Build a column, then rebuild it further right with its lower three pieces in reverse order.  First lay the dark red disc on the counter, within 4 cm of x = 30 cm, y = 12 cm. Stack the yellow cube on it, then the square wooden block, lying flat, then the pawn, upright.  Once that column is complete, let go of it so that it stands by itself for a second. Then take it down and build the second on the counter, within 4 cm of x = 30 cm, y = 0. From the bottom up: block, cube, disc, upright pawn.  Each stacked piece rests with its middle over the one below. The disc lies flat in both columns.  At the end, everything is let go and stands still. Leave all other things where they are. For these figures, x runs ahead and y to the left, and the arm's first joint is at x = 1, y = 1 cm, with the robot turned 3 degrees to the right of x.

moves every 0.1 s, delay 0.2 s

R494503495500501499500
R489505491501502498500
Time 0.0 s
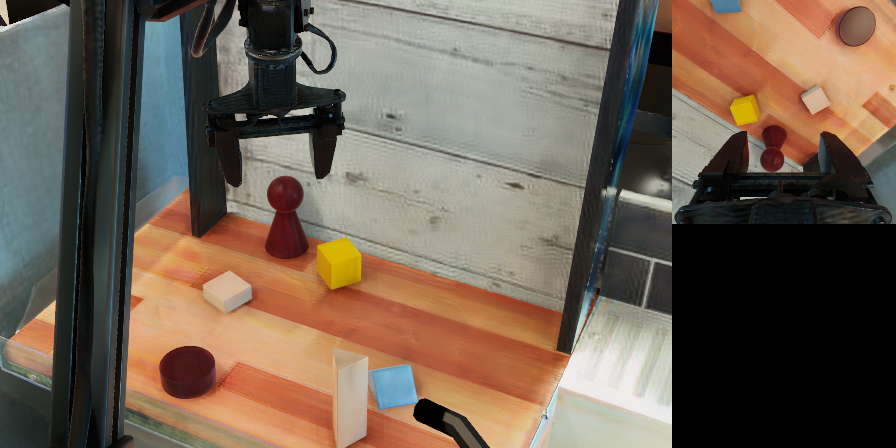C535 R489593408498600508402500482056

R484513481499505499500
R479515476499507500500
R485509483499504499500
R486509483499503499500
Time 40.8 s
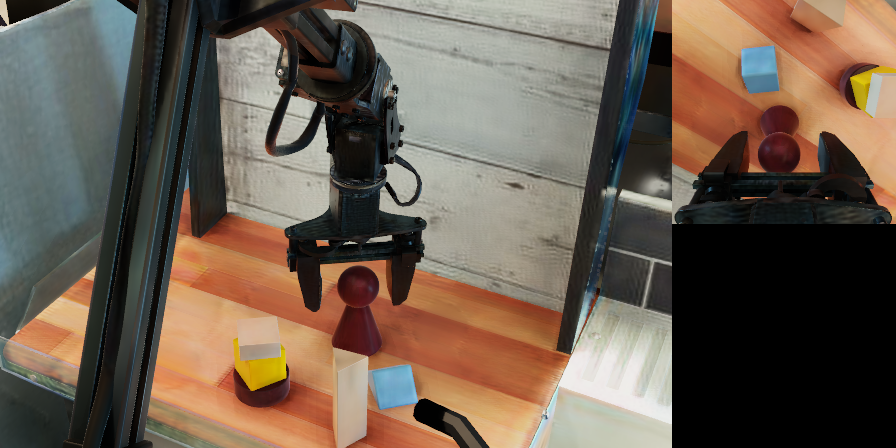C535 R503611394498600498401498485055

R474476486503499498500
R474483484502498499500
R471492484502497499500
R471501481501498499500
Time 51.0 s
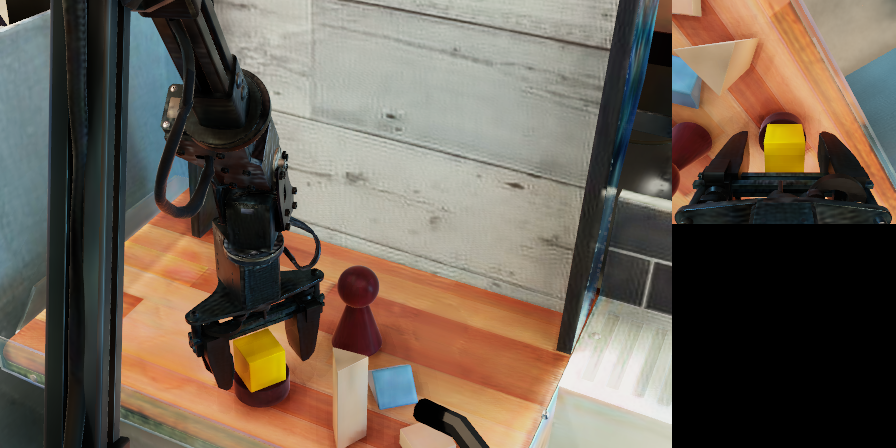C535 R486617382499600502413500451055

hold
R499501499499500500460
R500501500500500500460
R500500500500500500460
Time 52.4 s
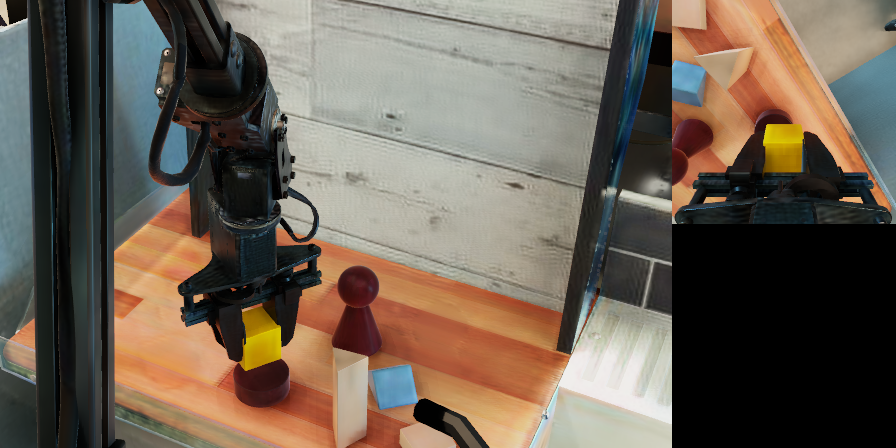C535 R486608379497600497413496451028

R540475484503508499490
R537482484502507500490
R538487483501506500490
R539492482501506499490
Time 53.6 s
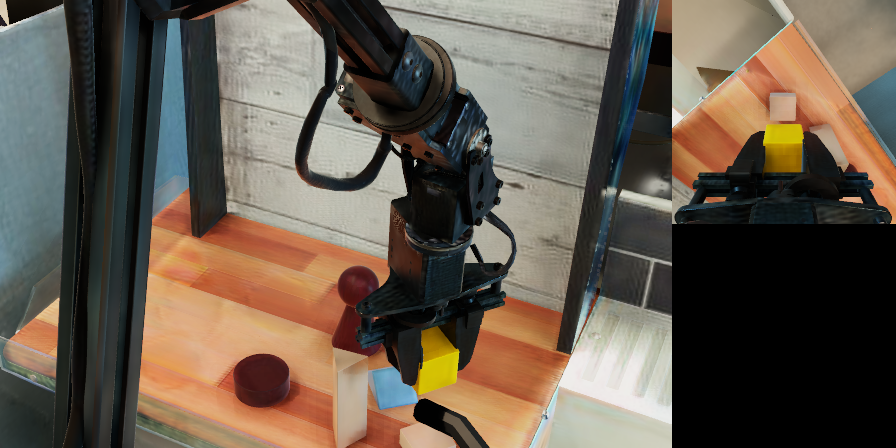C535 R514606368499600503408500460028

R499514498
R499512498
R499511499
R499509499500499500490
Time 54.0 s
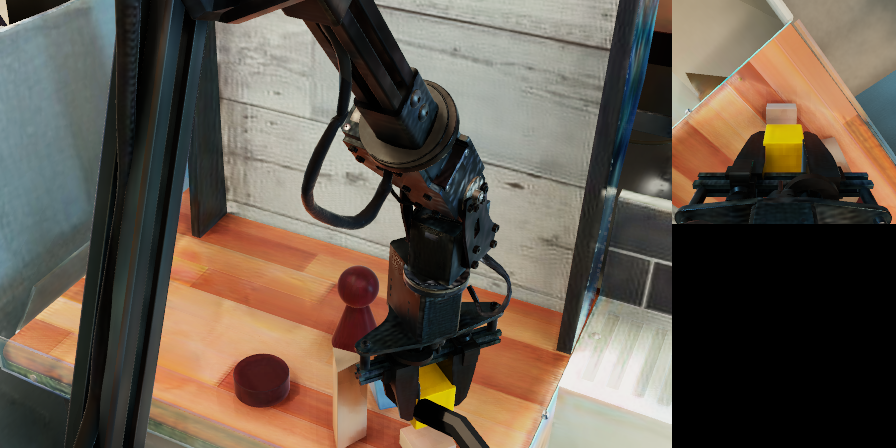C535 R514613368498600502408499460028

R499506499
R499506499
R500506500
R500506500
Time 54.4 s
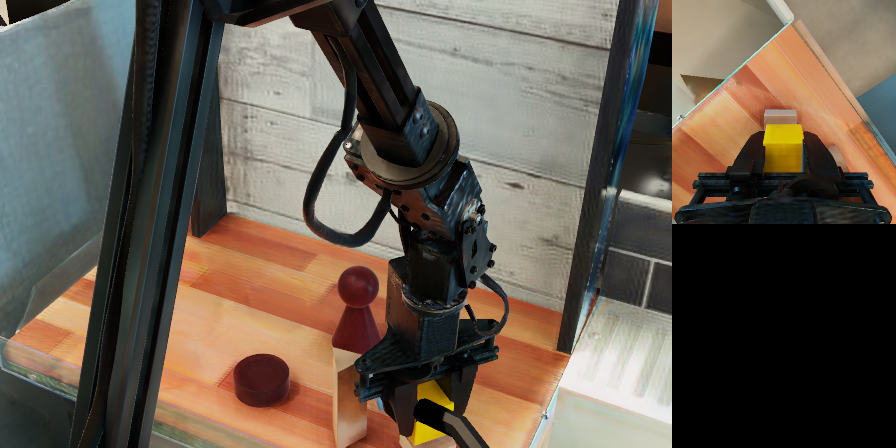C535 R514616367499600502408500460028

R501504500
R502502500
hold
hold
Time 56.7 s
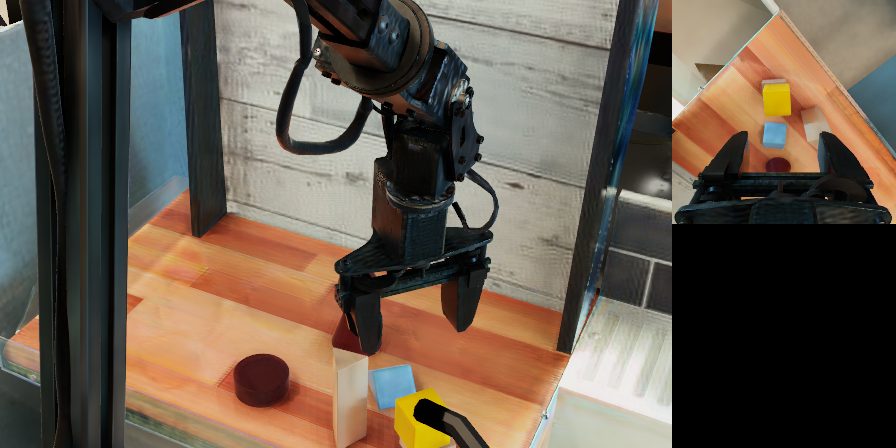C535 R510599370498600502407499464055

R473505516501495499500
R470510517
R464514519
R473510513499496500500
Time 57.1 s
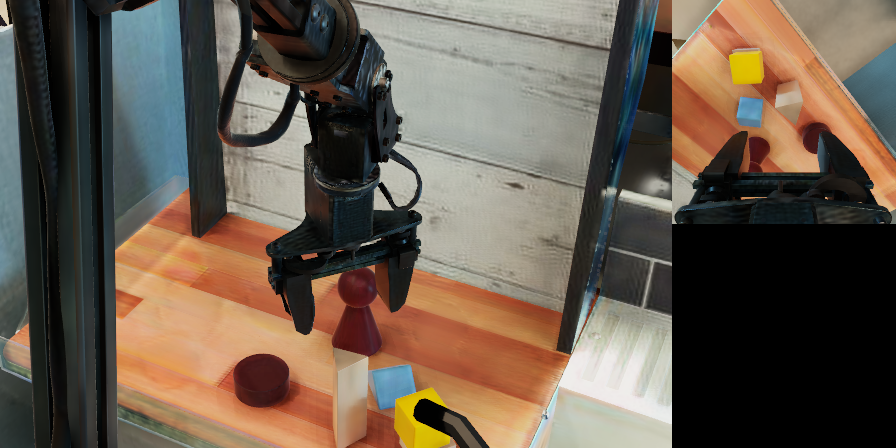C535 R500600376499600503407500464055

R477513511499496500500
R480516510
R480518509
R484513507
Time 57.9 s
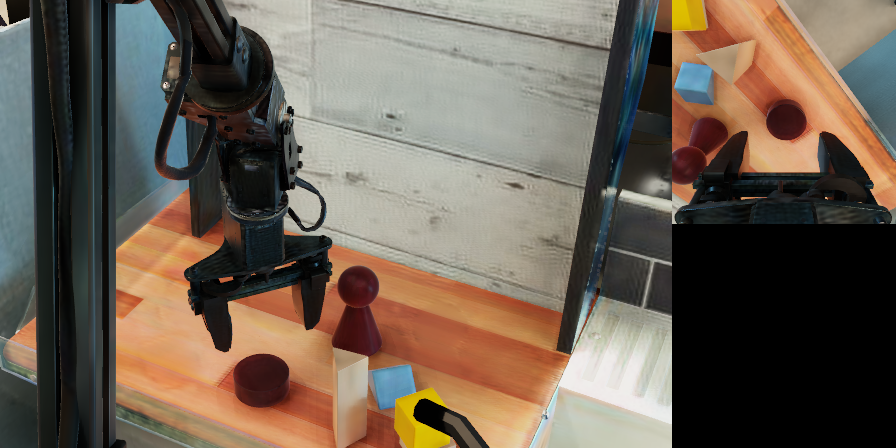C535 R487610382499600502408500462055

R496508500
R497509500
R497508500
R499506498499500501500
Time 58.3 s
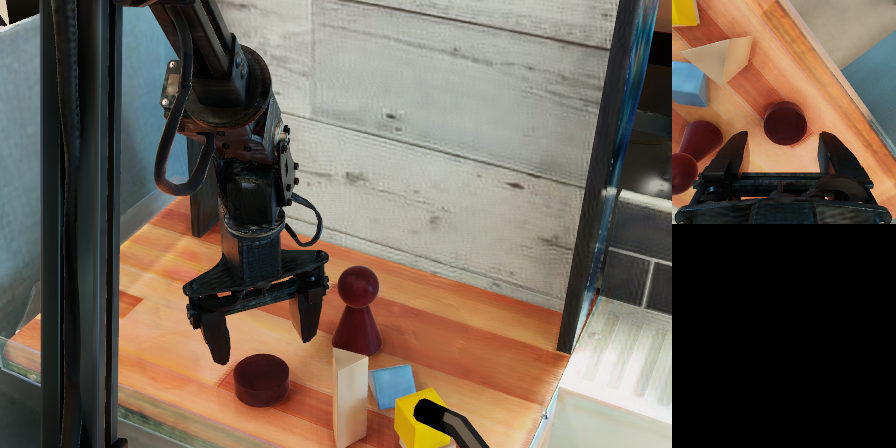C535 R486613383499600503408500462055

R501504497
R501502498
hold
R499501499
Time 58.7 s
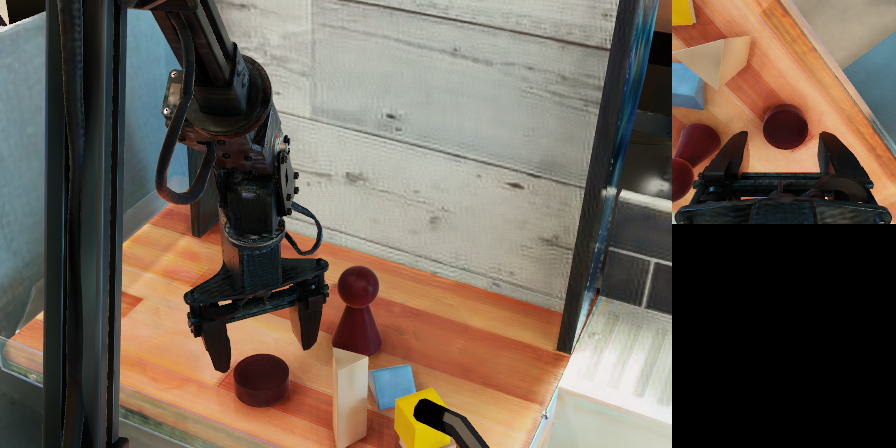C535 R486615383499600503408500462055

R499501499
R499501499
R499501499
R499501499
R499501499
R500501499
R499507499
R499512499499499500500
R499511498
R499509500
R499508503501499500500
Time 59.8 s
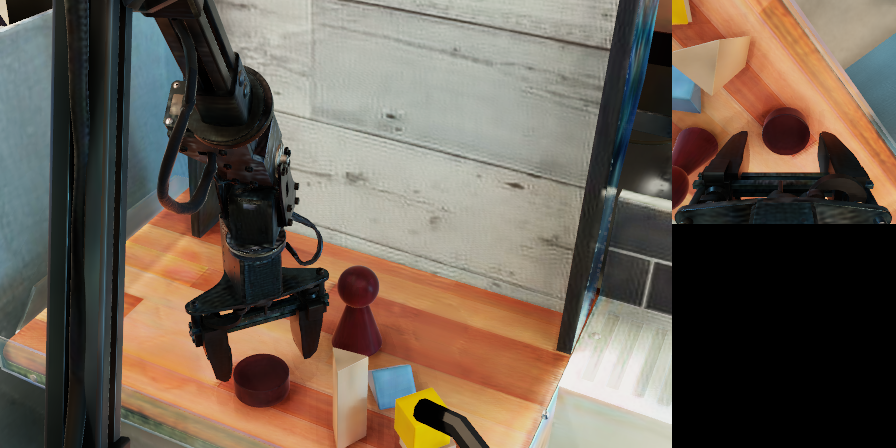C535 R486617382499600502408500461055

R499508503
R499507503
R499507502
R500506500
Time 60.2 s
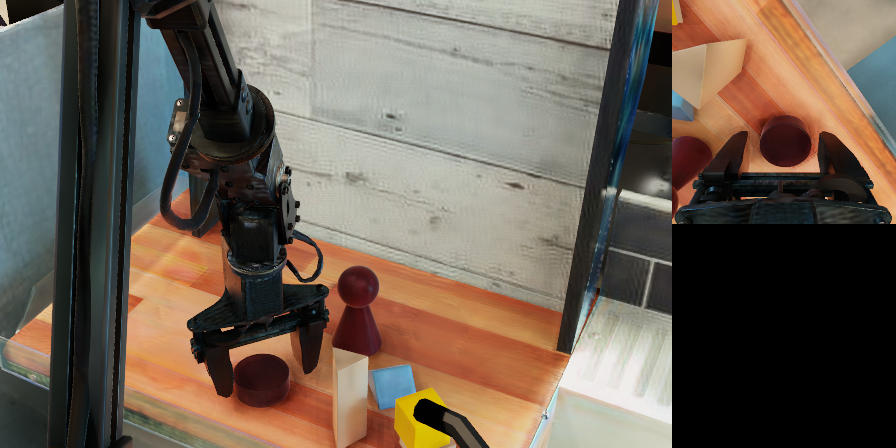C535 R486621382499600502408500461055

R500504499499500500500
hold
hold
hold
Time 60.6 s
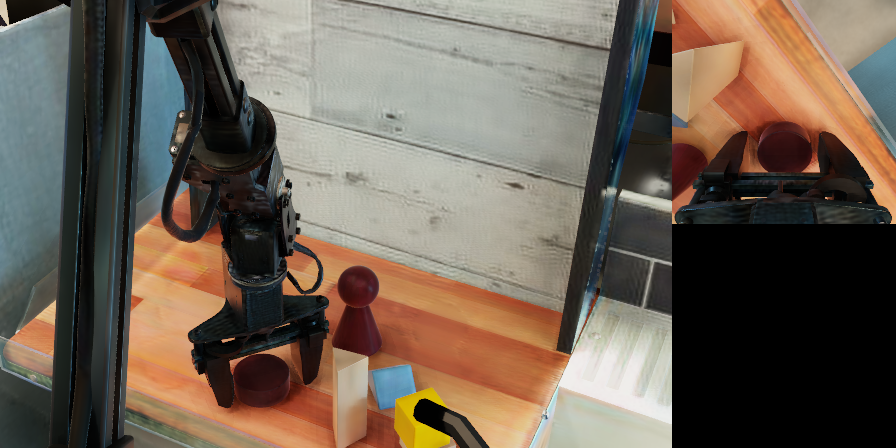C535 R486623382499600501408500461055

hold
R501499500500500500460
R501499501501500500460
R500499501501501500460
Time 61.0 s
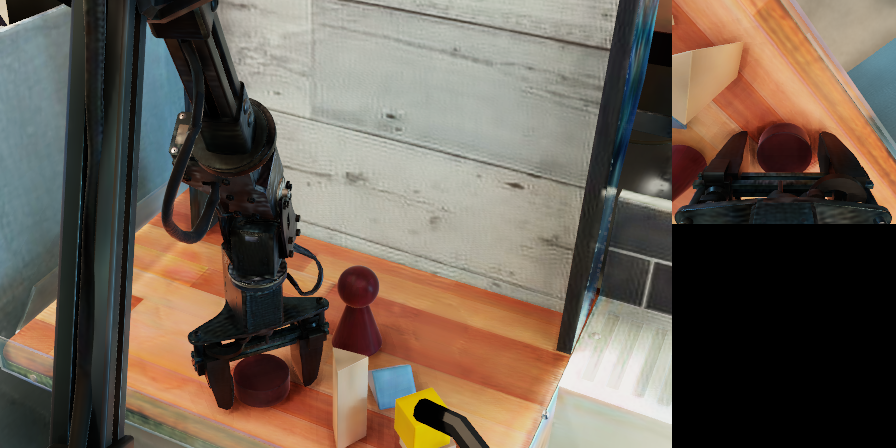C535 R486623382499600501408499461049

R500500500500500500461
R500500500500500500461
R500499500500500500461
R500490499
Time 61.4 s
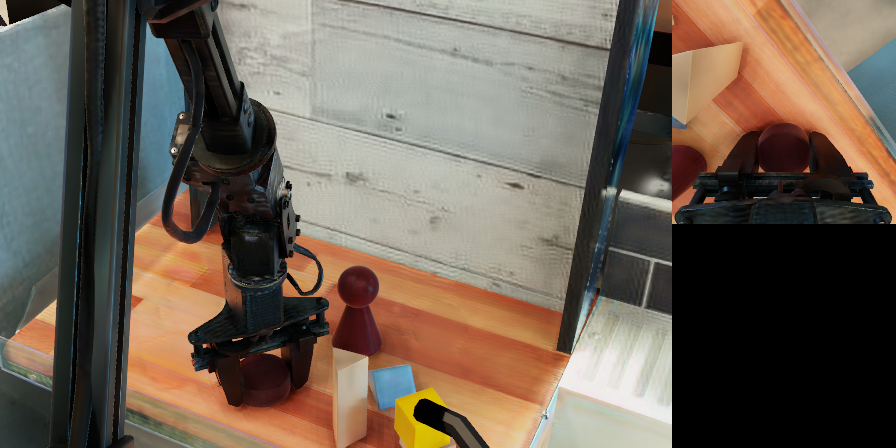C535 R486623382499600501408499461040

R501482497499500500490
R503470498
R505461499501500499490
R513455496
R519451492502501499490
R528461487
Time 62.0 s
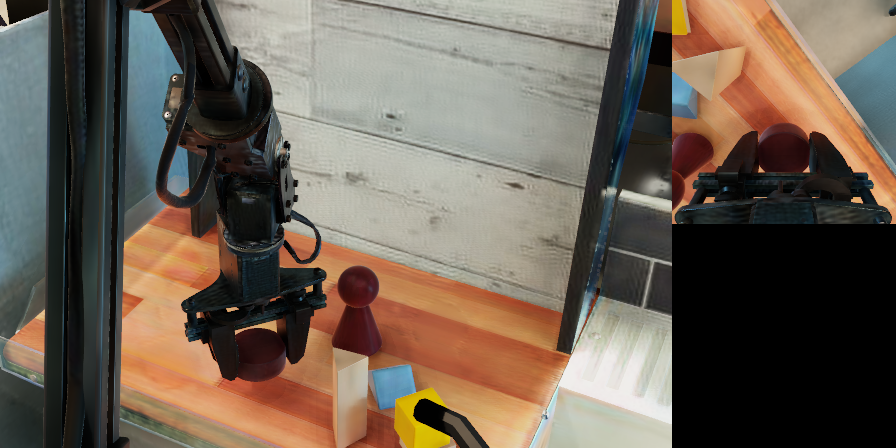C535 R486614380498600498408497460040

R534472483
R533480482
R535485482501503500490
R537488482501503500490
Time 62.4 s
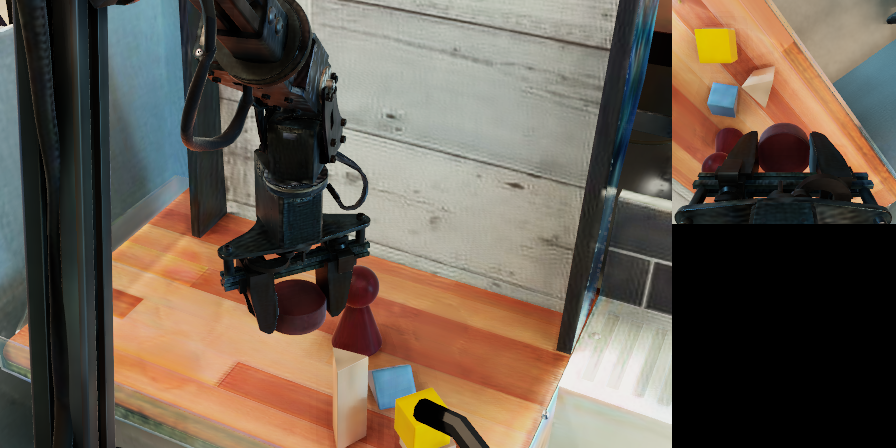C535 R495601376498600499409498460040

R535490482501504499490
R534500481501504499490
R532511480
R526513483
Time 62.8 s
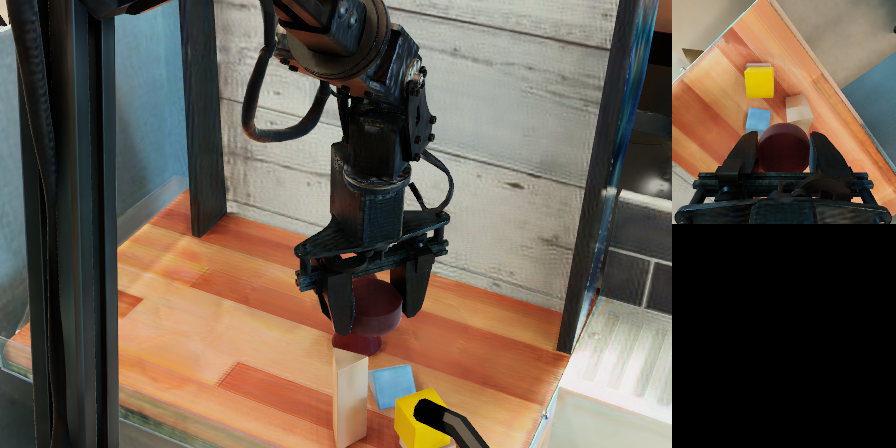C535 R507598371498600500408498460040

R515517489
R505522494
R500522496498500501490
R499517496
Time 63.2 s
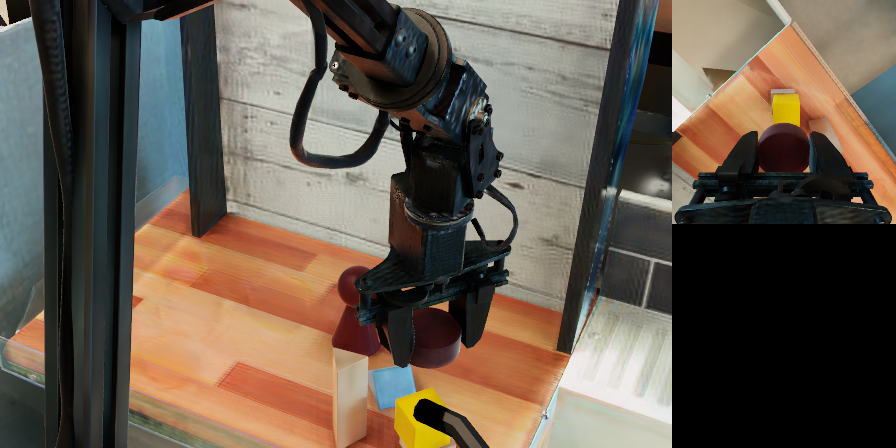C535 R515602368500600503408501462040

R499514497
R499512498
R499510498
R499510498
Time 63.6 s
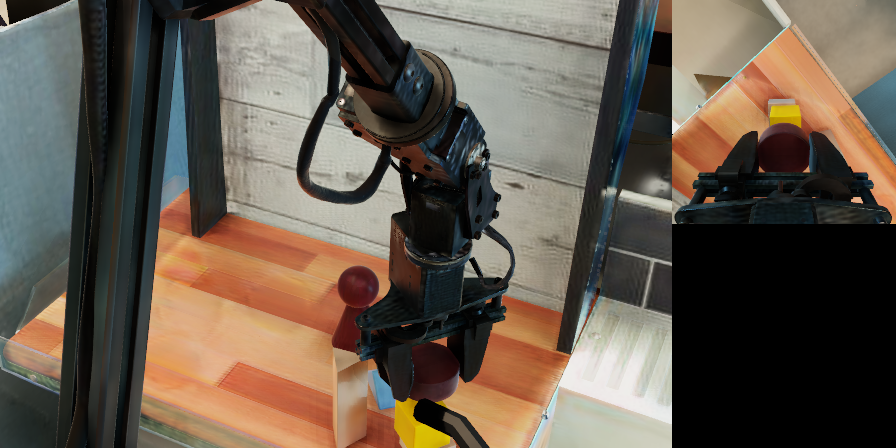C535 R515608367499600501408500462040

R499509498500499501490
R498509498
R499506498
R500504498
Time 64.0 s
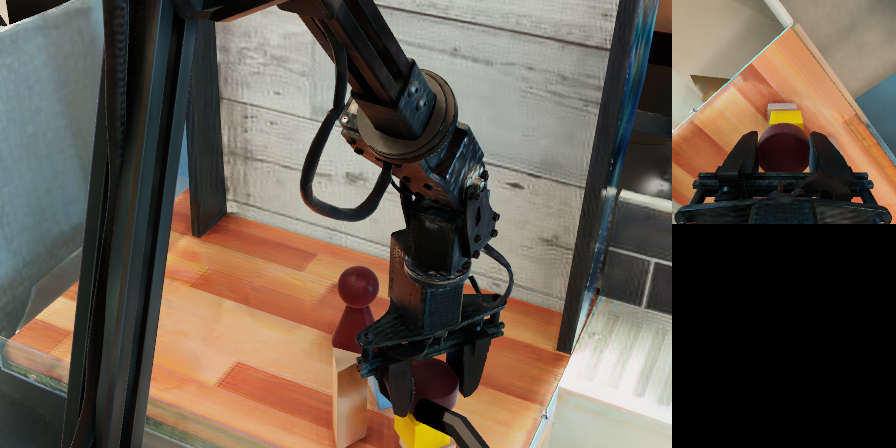C535 R515611367499600501408500461040

R500502499
hold
hold
hold
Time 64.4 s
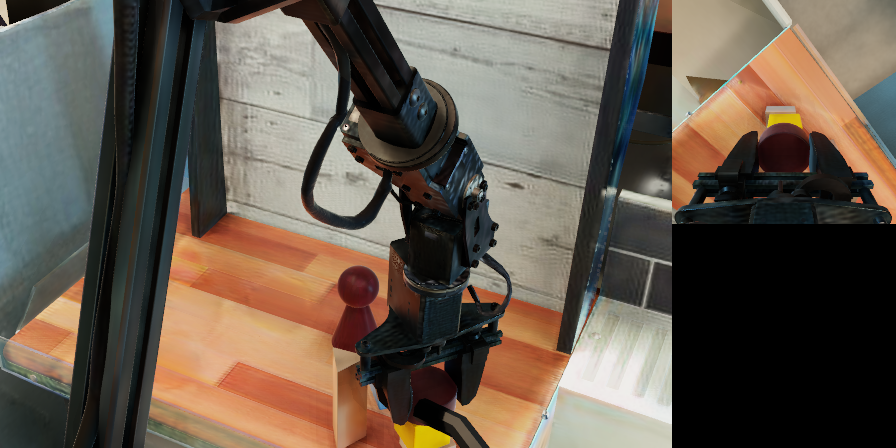C535 R514612367499600501408499460040

hold
R501500500500500499517
R501500500500500499517
R500500500500500500515
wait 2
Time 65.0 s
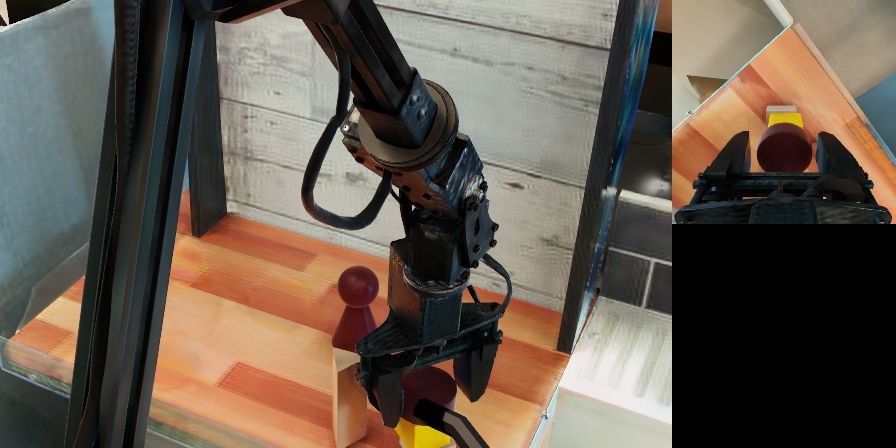C535 R515612367499600501408500460054

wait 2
R502490500
R504480500500501499500
R501470503500500498500
R499463505
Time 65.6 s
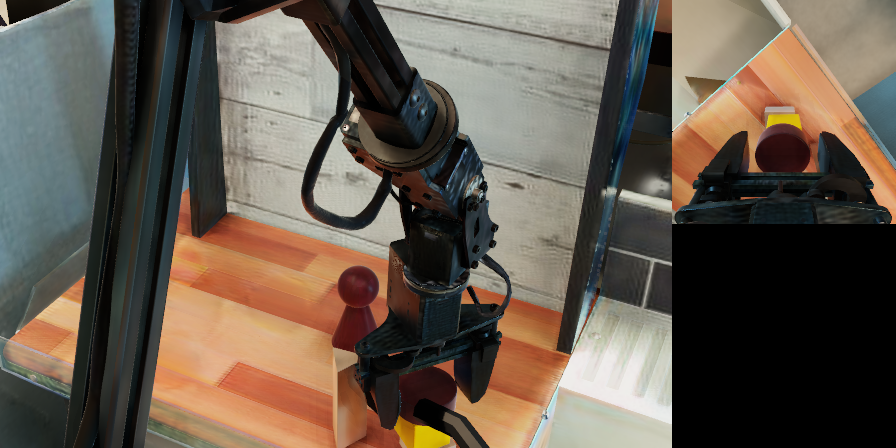C535 R514612366498600499408498460055

R495467519502499498500
R490475530
R488483530
R483492532500496499500
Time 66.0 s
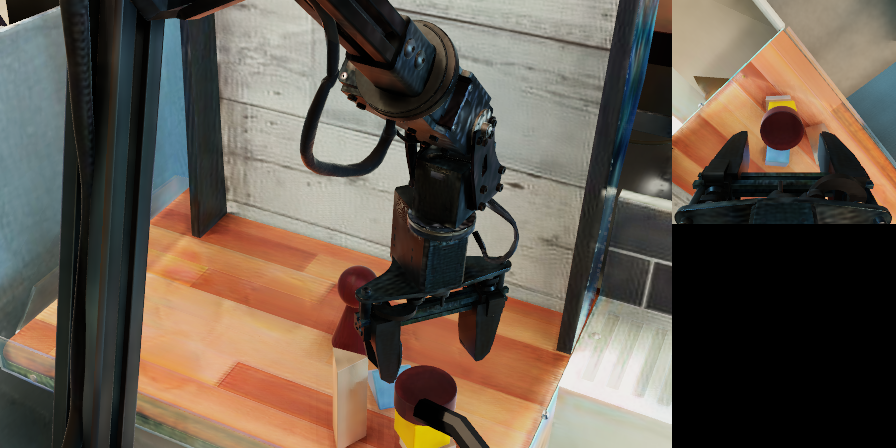C535 R514602369497600498407497464055

R483497536500497499500
R483501534500497500500
R482505530499497500500
R485505527
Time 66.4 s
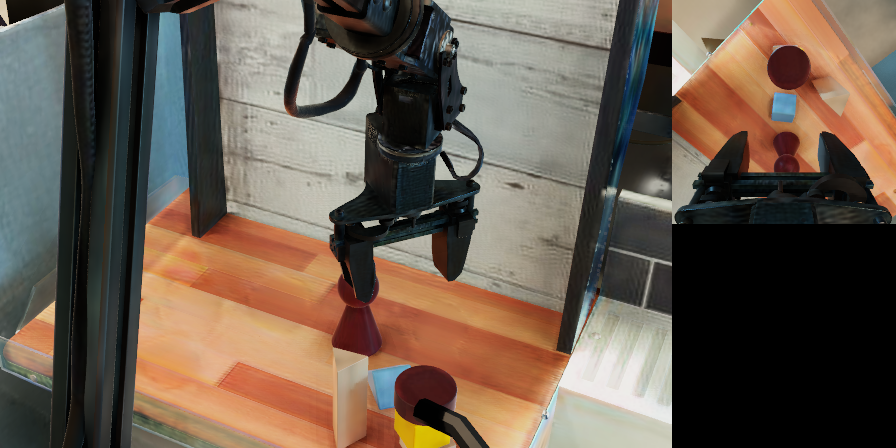C535 R510597381499600501407500463055

R486505523
R490503513
R493503511500498499500
R495502512
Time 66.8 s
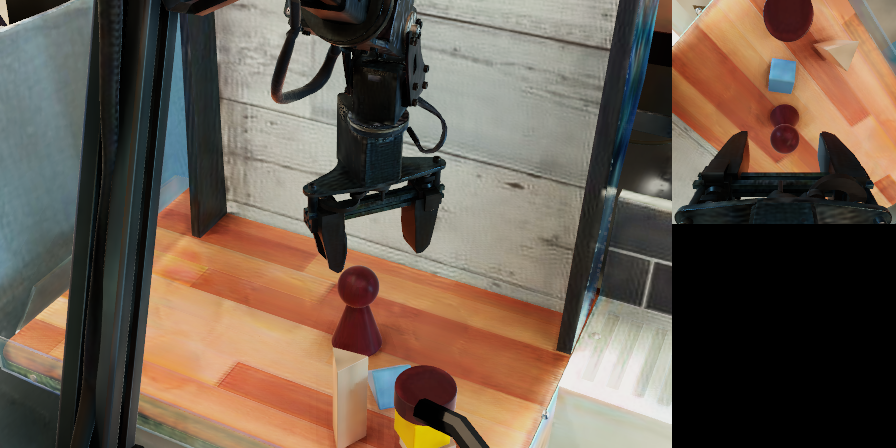C535 R506599390499600501407499462055

R495502513502499499500
R494503510
R495504508
R496505506
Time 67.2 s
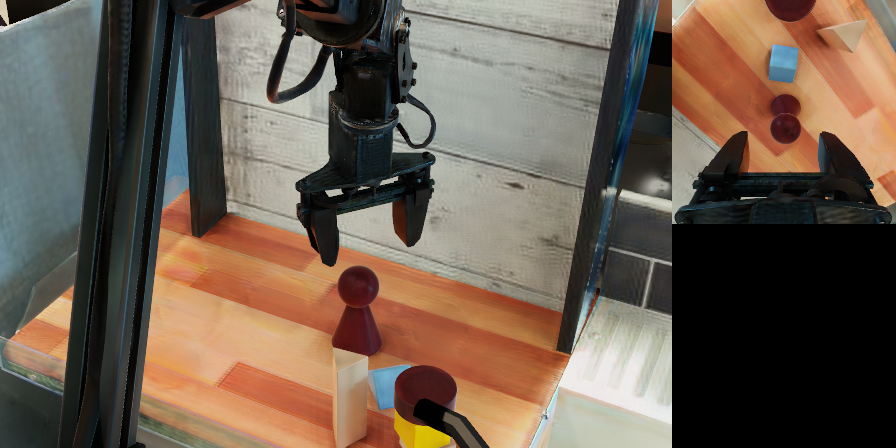C535 R505600394499600502408500462055

R496505504
R498503502
R499502500500500500500
hold
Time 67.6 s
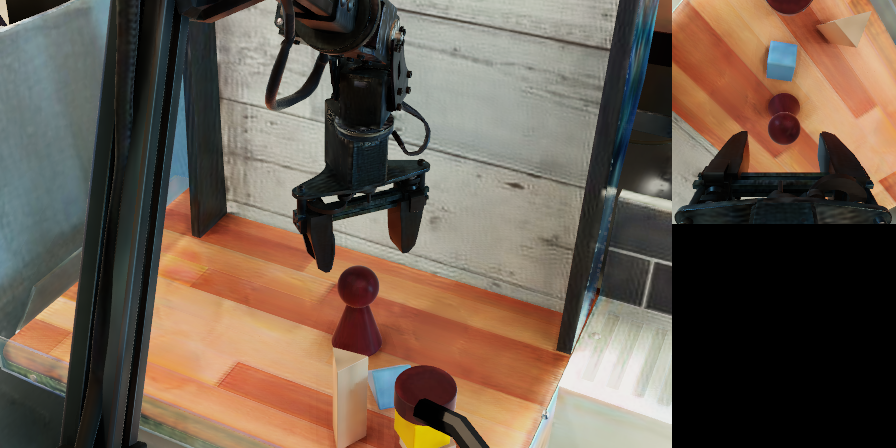C535 R504602394499600501408499462055

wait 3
R498509500501499501500
R497516500
R497515498
R497513498
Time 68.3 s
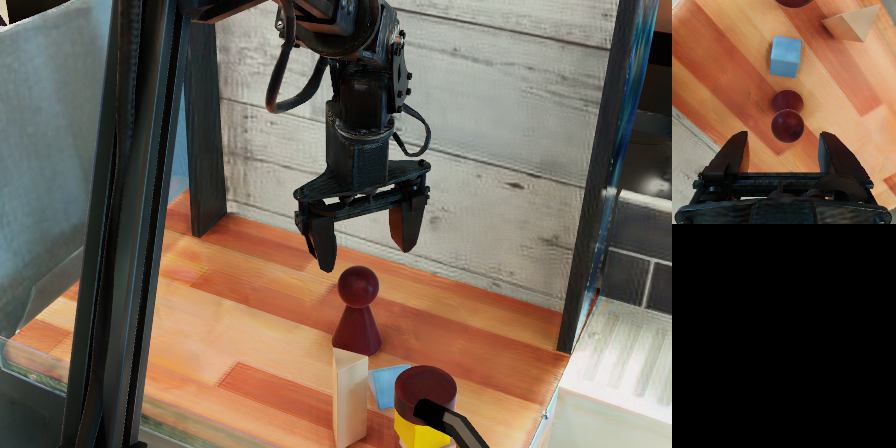C535 R505603395500600503408501462055

R497512499
R496512499
R496511499499498501500
R497507499
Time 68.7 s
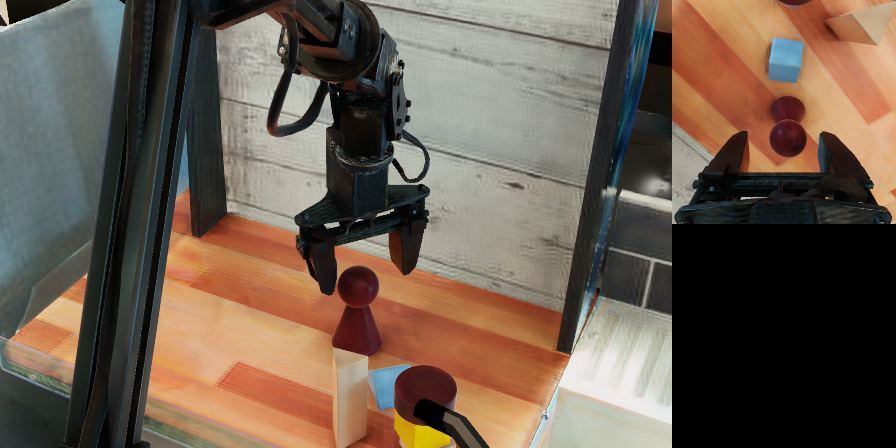C535 R505608395500600503408501462055

R497506499
R497507500
R497507500
R498505499
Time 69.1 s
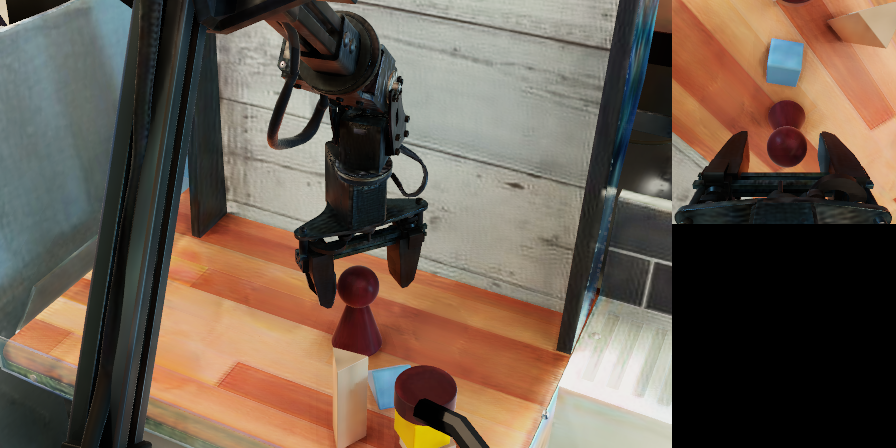C535 R505611395499600502408500461055

R500501500500500500500
hold
hold
hold
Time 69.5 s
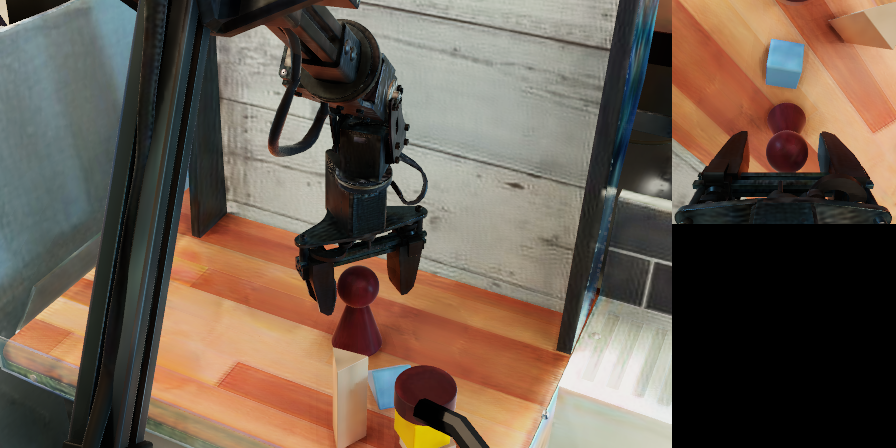C535 R504612395499600502408500461055

hold
R500500500500500500460
R500500500500500500460
R500500500500500500460
R500500500500500500470
R500500500500500500470
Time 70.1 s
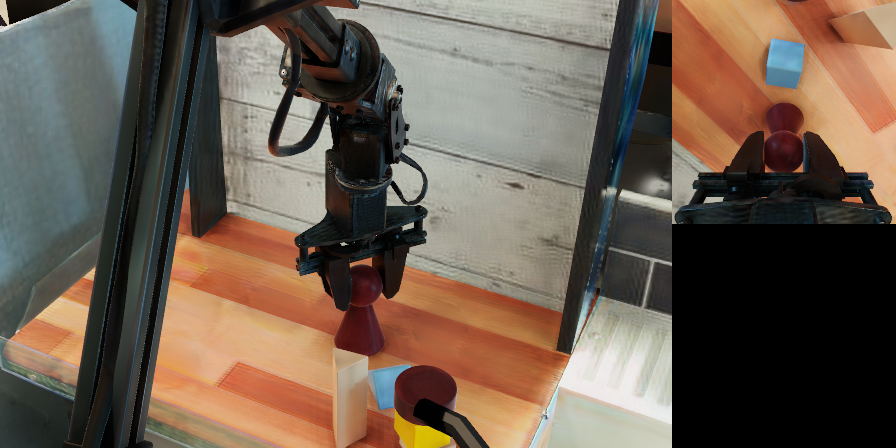C535 R505612395499600502408500461031

R500500500500500500470
R501489501
R502478502501501500490
R506469492500501500490
R511464483500502500490
R515459472
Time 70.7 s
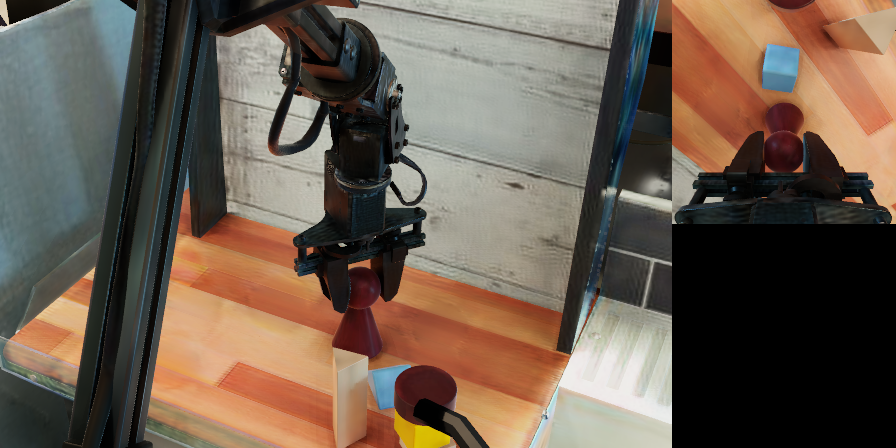C535 R504611394498600499408498461031

R518460462
R521465461502503500490
R522471465504503499490
R519478470504503499490
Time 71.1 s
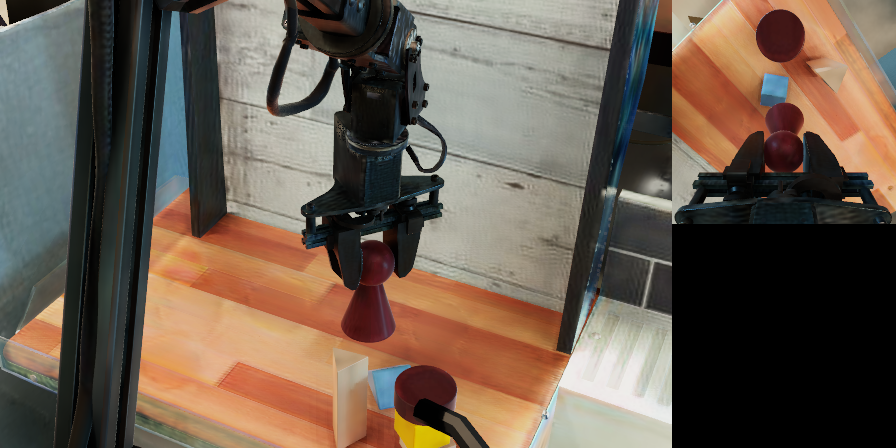C535 R507598384498600499409498459031

R516487472503503499490
R514494474502503499490
R512499476
R510498485
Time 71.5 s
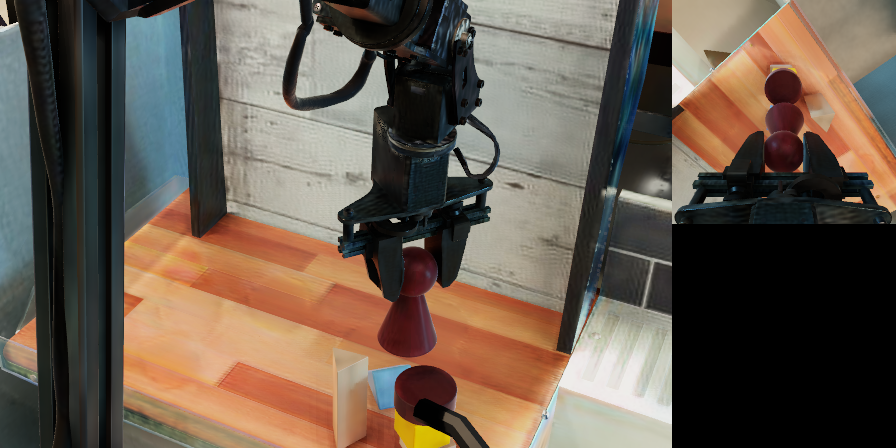C535 R512593372498600500409498460031

R506502492
R504506496501501500490
R502508496
R502508496
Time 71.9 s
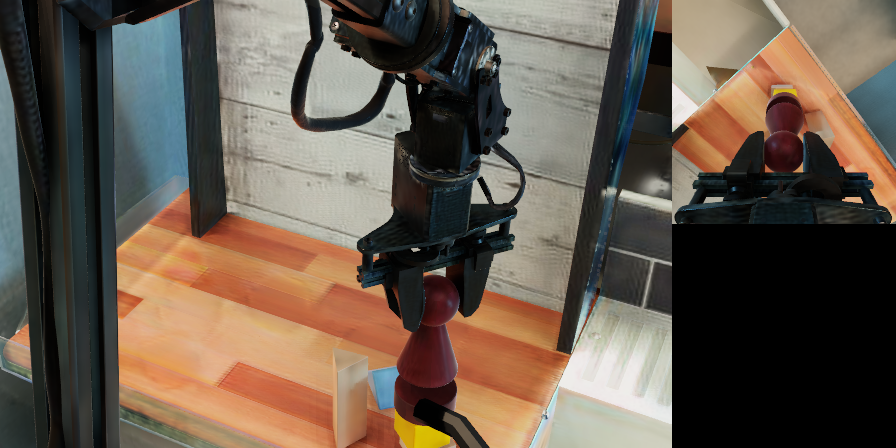C535 R515594367499600501408499461031

R502507496499501501490
R502506497
R501507498
R502506499
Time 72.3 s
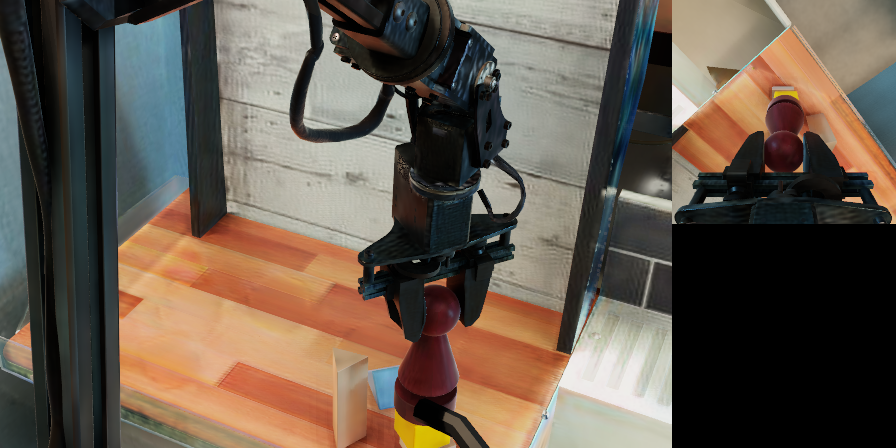C535 R515595367499600502408500461031

R501504499
R500501500
hold
hold
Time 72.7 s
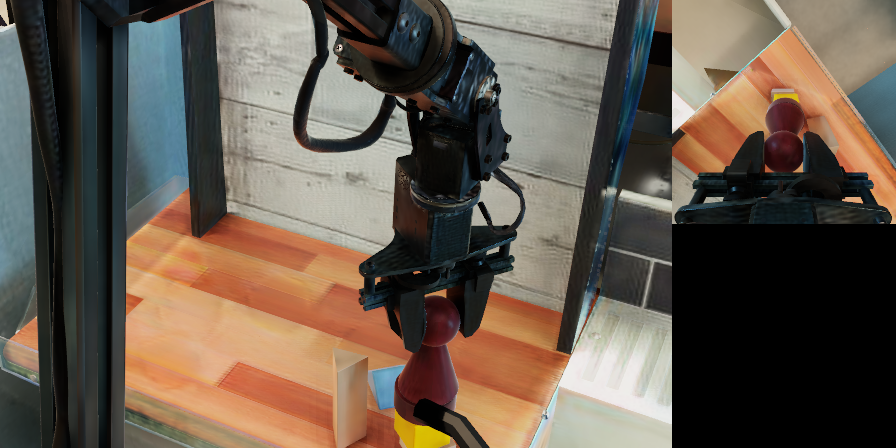C535 R515597367499600502408500461031

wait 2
R501500500500500499526
R501500500500500499526
R500500500500500500522
R500500499500500500505
hold
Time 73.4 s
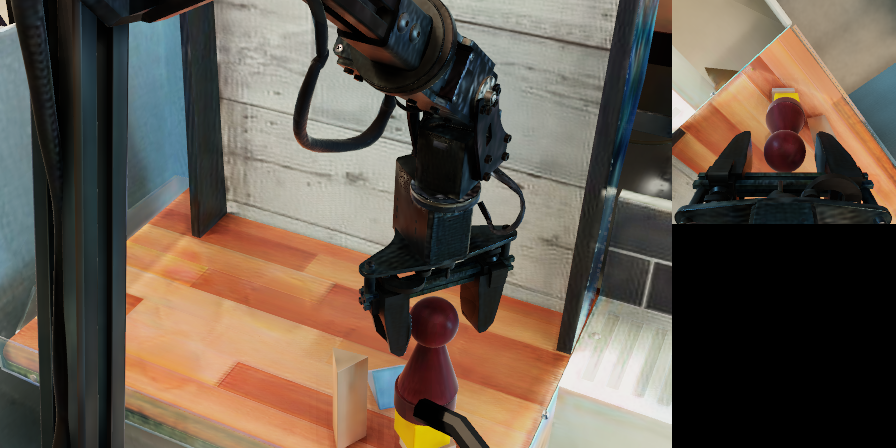C535 R515597367499600502408500461053

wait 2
R501489500
R502478501500500499500
R503467501
R504460502502501497500
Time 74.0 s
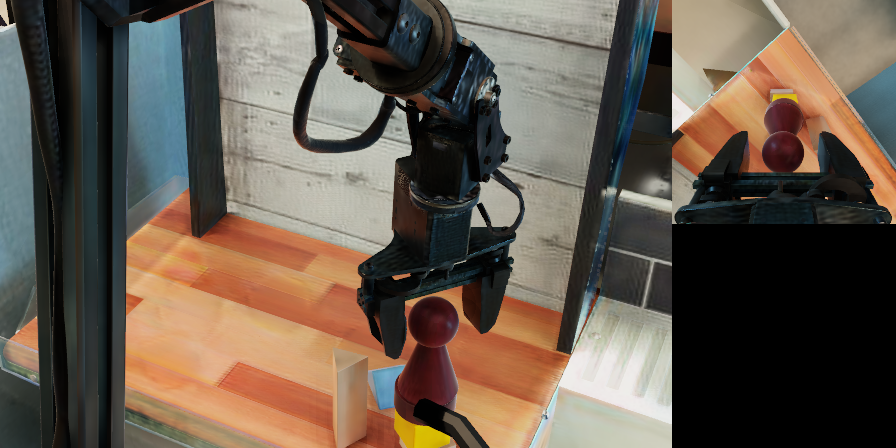C535 R514597366498600500408498461055

R503464502502501497500
R503470501502501497500
R503478501
R502483501
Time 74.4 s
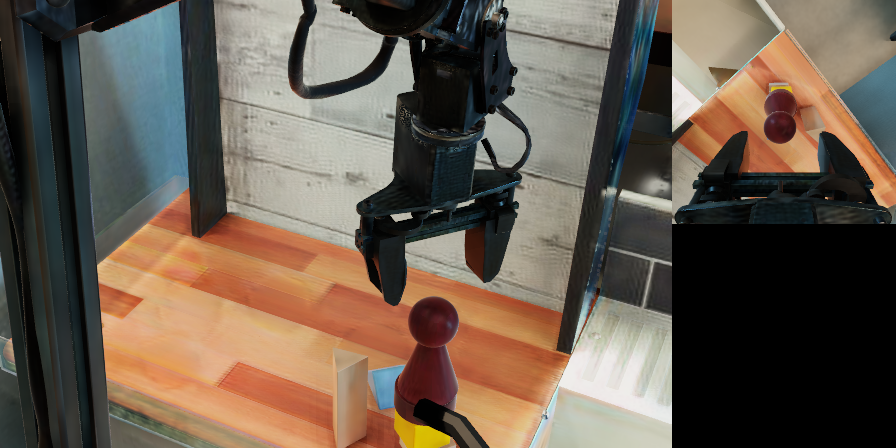C535 R514586367498600500408498462055

R501489501
R500493501501500500500
R500495501
R501496501
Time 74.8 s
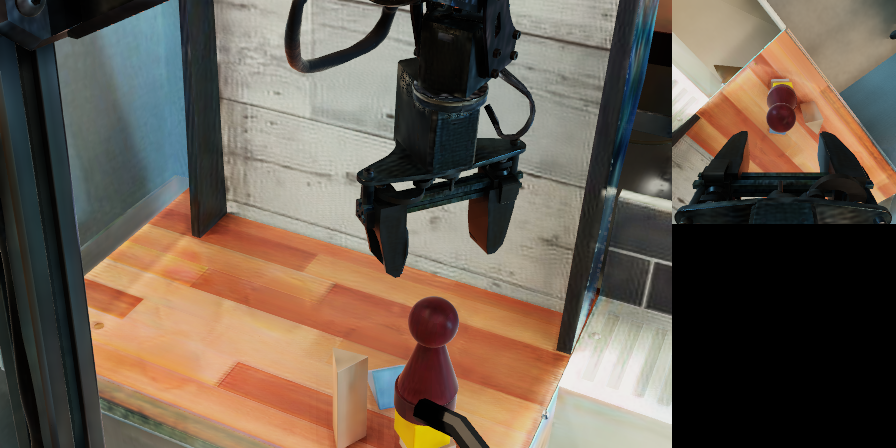C535 R514582367498600501408498462055

R501496501
R501495501
R501496501
R501496501
R501496501
R501496501
R501496501
R501496501
R501498500
R501498500
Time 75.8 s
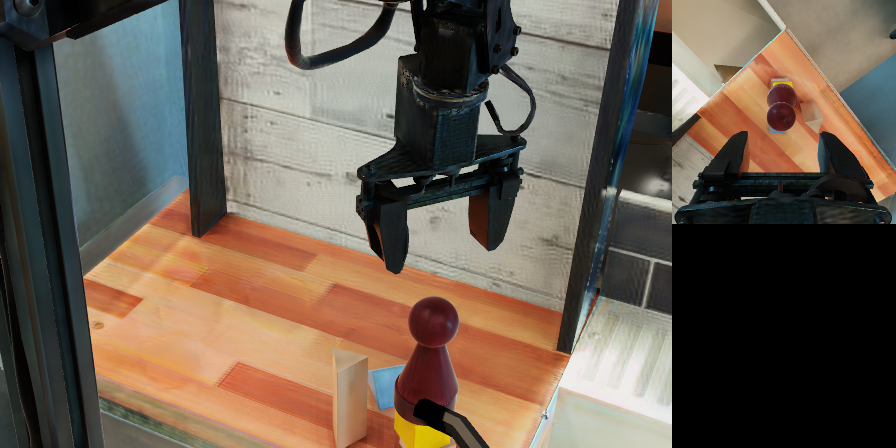C535 R514581367498600501408499462055

R501498500
R501498500
R501498500
R501498500
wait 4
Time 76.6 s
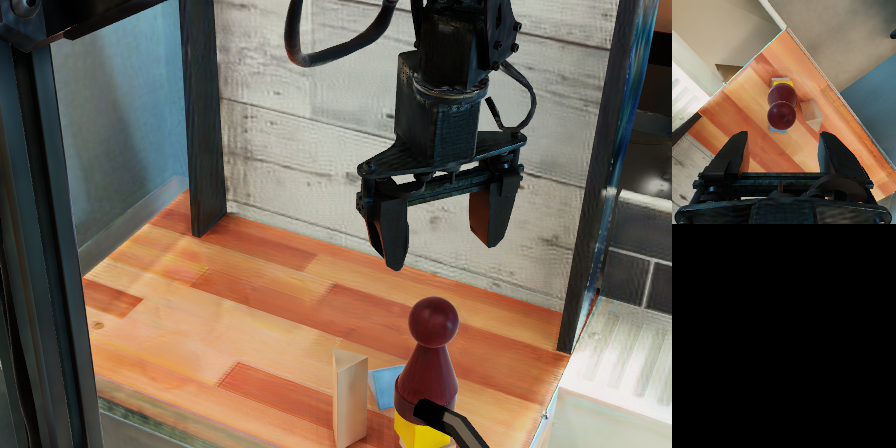C535 R514581367498600501408499462055

hold
hold
hold
hold
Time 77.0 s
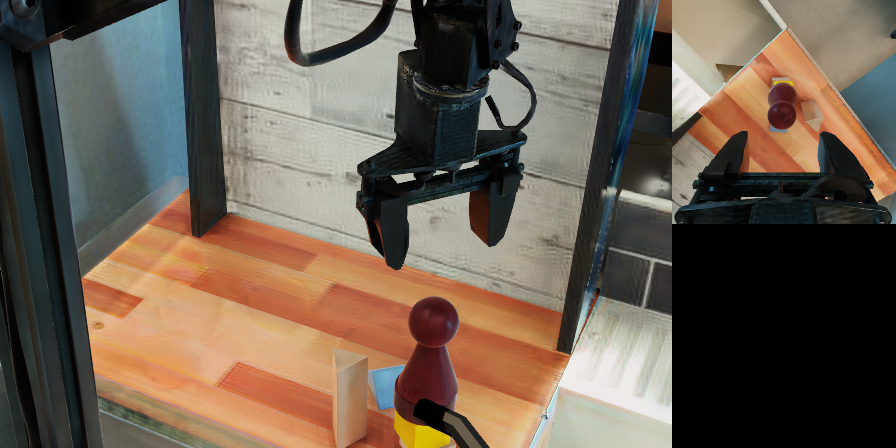C535 R514581367498600501408499462055

hold
hold
hold
hold
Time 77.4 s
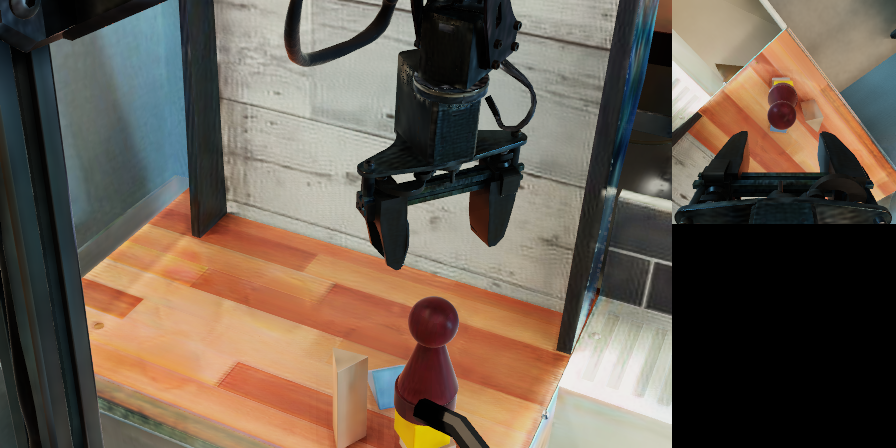C535 R514581367498600501408499462055

hold
hold
hold
hold
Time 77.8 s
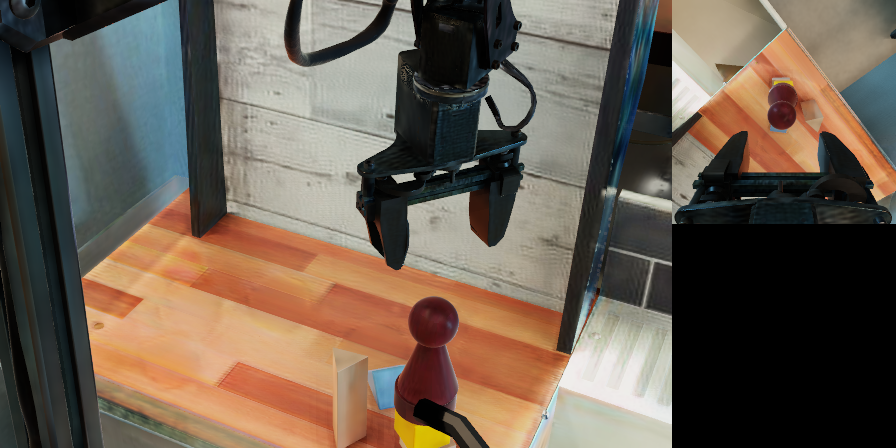C535 R514581367498600501408499462055

done
